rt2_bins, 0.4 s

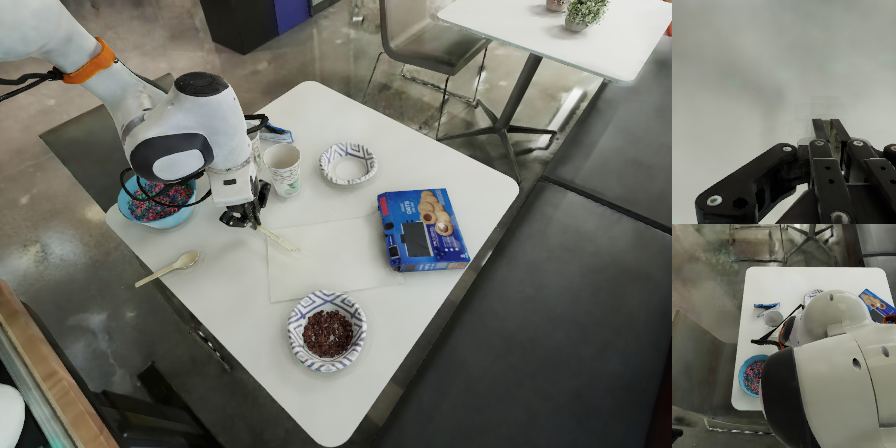R 518 14 43, 0 0 -100, 99 10 0, 9. Camera 313 -405 650, 43 37 -82, 64 -77 -1

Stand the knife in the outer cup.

0 128 128 128 128 128 128 254
